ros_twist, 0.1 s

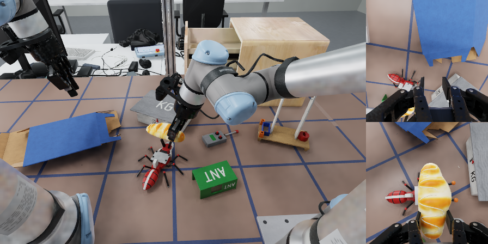R 342 -11 158, 16 30 -94, 89 -45 0, 45. L 410 293 294, 4 -20 -98, 98 18 0, 36. Camera -168 -14 644, 76 -4 -65, -5 -100 -1

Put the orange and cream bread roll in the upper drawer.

right_twist: {linear: {x: 0.191, y: -0.086, z: 0.159}, angular: {x: -0.06, y: -0.09, z: -0.08}}
right_gripper: {position: 0.005}
left_twist: {linear: {x: -0.022, y: -0.042, z: -0.025}, angular: {x: -0.05, y: -0.03, z: 0.15}}
left_gripper: {position: 0.036}
